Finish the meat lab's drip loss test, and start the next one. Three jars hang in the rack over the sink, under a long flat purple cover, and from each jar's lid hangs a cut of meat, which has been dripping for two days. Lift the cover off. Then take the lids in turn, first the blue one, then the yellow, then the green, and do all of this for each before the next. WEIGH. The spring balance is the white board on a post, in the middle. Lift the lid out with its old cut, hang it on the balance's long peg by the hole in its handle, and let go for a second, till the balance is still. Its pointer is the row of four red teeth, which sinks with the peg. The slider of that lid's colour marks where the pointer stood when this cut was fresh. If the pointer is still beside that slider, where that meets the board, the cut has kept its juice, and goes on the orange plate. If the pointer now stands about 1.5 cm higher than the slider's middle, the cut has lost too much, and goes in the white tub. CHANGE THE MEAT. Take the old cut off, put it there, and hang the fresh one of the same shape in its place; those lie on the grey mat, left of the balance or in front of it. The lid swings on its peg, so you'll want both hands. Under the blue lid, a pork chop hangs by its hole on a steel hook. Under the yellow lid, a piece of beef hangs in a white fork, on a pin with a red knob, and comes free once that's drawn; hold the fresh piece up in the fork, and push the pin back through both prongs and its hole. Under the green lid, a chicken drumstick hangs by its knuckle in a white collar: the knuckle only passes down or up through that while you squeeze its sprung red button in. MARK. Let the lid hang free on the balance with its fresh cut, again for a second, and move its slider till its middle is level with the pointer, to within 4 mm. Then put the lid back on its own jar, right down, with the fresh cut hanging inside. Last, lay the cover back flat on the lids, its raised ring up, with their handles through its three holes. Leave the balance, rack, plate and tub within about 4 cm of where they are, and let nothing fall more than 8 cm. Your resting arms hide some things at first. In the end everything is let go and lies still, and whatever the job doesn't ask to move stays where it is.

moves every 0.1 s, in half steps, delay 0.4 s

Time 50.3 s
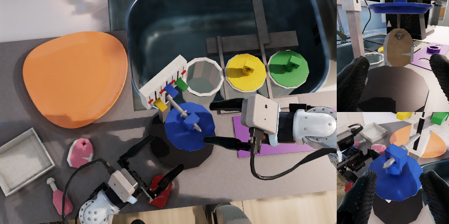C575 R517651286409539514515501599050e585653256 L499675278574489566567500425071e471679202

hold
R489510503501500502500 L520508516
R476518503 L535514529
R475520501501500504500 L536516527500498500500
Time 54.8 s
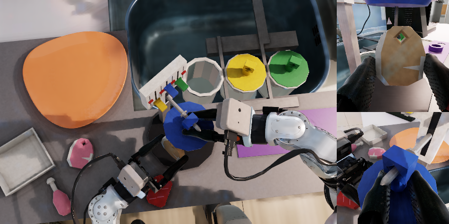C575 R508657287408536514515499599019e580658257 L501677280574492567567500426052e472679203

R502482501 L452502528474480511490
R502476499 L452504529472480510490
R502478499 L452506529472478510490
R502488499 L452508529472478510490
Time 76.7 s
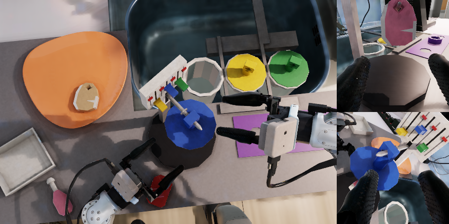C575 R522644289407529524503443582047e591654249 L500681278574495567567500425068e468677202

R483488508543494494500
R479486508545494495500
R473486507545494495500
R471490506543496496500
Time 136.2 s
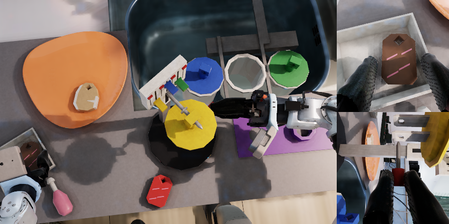C575 R520664297401509508491400501013e583651259 L427692277480571567596499529051e448659207

L493462488
L495466490
L495472490
L492474491
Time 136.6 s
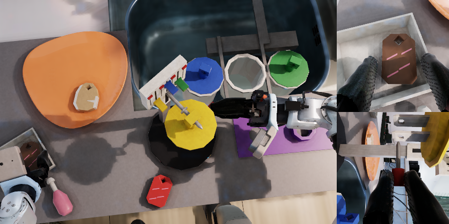C575 R520664297401509508491400501013e583651259 L426691277480572567596499529051e448659207

L494474492
L492474491
L493474494
L493480496
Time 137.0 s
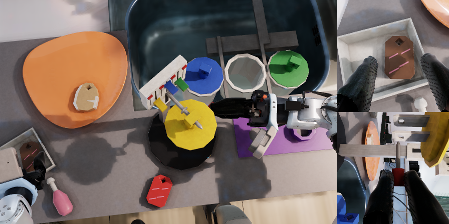C575 R520664297401509508491400501013e583651259 L427687275480572567596500529051e447657207

L492484498
L492488498e493486494
L492488500e493486494
L492492500
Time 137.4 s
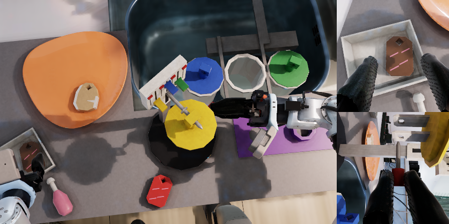C575 R520664297401509508491400501013e583651259 L427684274480572567596500529051e447657206

L494496498
L492492498
L492492498
L492494498
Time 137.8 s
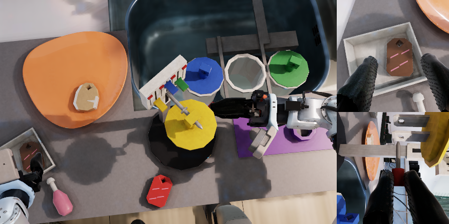C575 R520664297401509508491400501013e583651259 L427683274480572567596500529051e446655206

L490494497
L490494497
L490494497
L490492497
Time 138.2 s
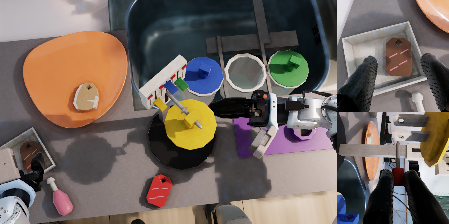C575 R520664297401509508491400501013e583651259 L427683274480571567596500529051e446655206

L490494497
L492494498
L494494498
L494494498
L494494498
L494494498
L494494498
L496496499
L496496499
L496496499
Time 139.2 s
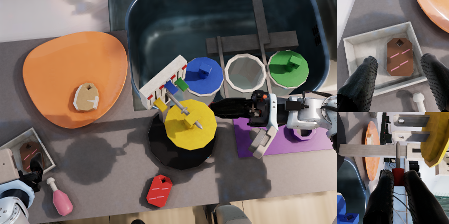C575 R520664297401509508491400501013e583651259 L426683274479571567596500529051e446655206

L496496499
L496496499
L496496499
L526496495506506500511
L557498492513514500511
L579494492517522499506
L556486500515516500500
L556488500516516501500
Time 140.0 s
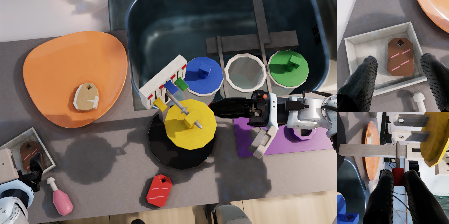C575 R520664297401509508491400501013e583651259 L427683274480571567596500529056e447656204

L566496496516518501500
L581500493516522501500
L557492498514516502500
L556496496514516502500
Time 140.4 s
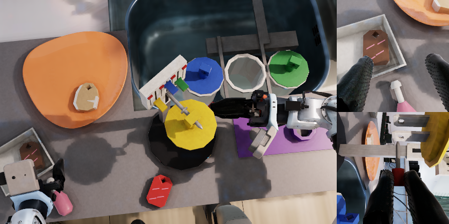C575 R520664297401509508491400501013e583651259 L438683272488566574598497519061e449660199

L567502493513520500500
L582504491515524500500
L559500497512516501500
L562500495512516501500
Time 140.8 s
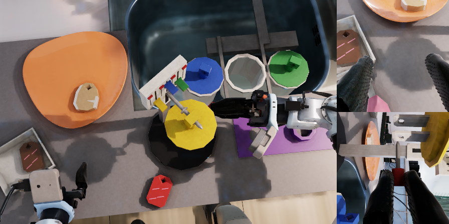C575 R520664297401509508491400501013e583651259 L449683271496560580600496509061e452663194

L571504492515520500500
L585506488515524500500
L561502493512518501500
L564500494512518501500
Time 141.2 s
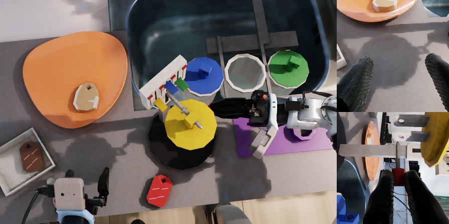C575 R520664297401509508491400501013e583651259 L461684269505554584600495497061e456665189

L574504491513520500500
L585506488513522498500e511500483
L565504490511518499500e503496488
L559502490511516499500
